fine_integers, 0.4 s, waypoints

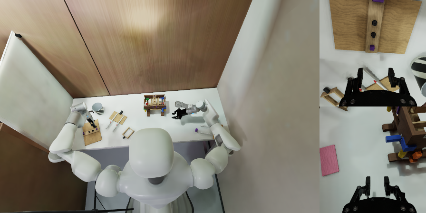R 502 -161 100, 13 75 -64, 99 -16 1, 27. L 480 472 113, 4 -2 -100, 92 38 3, 49. Camera -136 -29 1298, 52 -2 -85, -7 -100 -3
50234,-16088,9965,-18593,-15817,-8712,2700,47984,47161,11254,17235,25698,134,4919

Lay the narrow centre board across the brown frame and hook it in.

50238,-16113,9957,-18604,-15820,-8721,2810,46494,51050,5137,18871,25191,146,5004
